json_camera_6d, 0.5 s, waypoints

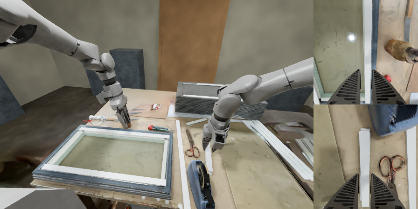R 274 232 666, 6 76 65, -96 -14 25, 32. L -168 104 711, 22 85 47, 15 -51 85, 32. Base. Camera 573, -1 -86 -51
{"right": {"position": [0.274, 0.232, 0.666], "rotation": [-0.276, 0.636, -0.721, -0.959, -0.136, 0.247], "gripper": 0.032}, "left": {"position": [-0.168, 0.104, 0.711], "rotation": [-0.965, 0.113, 0.235, 0.147, -0.508, 0.849], "gripper": 0.032}, "base": [0.000, 0.000, 0.000]}

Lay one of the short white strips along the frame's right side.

{"right": {"position": [0.274, 0.233, 0.664], "rotation": [-0.281, 0.633, -0.722, -0.958, -0.142, 0.248], "gripper": 0.021}, "left": {"position": [-0.168, 0.104, 0.710], "rotation": [-0.965, 0.116, 0.233, 0.145, -0.504, 0.852], "gripper": 0.034}, "base": [0.000, 0.000, -0.001]}
